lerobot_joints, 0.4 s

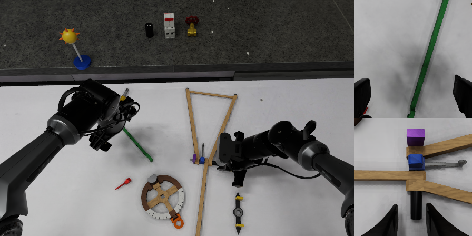R joints 9 105 -52 45 43 -103, 306 -164 26, 9 49 -86, 98 -20 -1, 25. L joints -27 113 -90 9 65 -87, 385 130 115, 18 10 -98, 82 -57 9, 84. Camera 91 -23 710, 48 -2 -88, -5 -100 0
{"right_j1.pos": 9.3, "right_j2.pos": 104.8, "right_j3.pos": -52.4, "right_j4.pos": 44.9, "right_j5.pos": 43.1, "right_j6.pos": -102.9, "right_grip.pos": 25, "left_j1.pos": -27.1, "left_j2.pos": 112.8, "left_j3.pos": -90.4, "left_j4.pos": 8.6, "left_j5.pos": 64.7, "left_j6.pos": -86.8, "left_grip.pos": 84}

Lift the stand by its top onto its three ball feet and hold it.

{"right_j1.pos": 10.4, "right_j2.pos": 106.9, "right_j3.pos": -51.9, "right_j4.pos": 47.1, "right_j5.pos": 40.4, "right_j6.pos": -105.1, "right_grip.pos": 24, "left_j1.pos": -27.1, "left_j2.pos": 112.8, "left_j3.pos": -90.4, "left_j4.pos": 8.6, "left_j5.pos": 64.7, "left_j6.pos": -86.8, "left_grip.pos": 84}
